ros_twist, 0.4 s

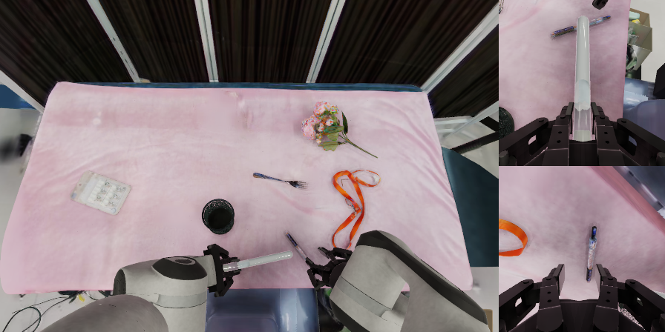R 368 -138 57, 38 40 -83, -73 69 0, 38. L 307 87 50, 23 -57 -79, -93 -36 -1, 19. Camera 303 38 867, 35 6 -93, 17 -99 -1

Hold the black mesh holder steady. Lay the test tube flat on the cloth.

right_twist: {linear: {x: -0.017, y: 0.006, z: -0.034}, angular: {x: 0.01, y: -0.01, z: 0.00}}
right_gripper: {position: 0.038}
left_twist: {linear: {x: 0.000, y: 0.001, z: -0.010}, angular: {x: 0.00, y: 0.00, z: 0.00}}
left_gripper: {position: 0.000}
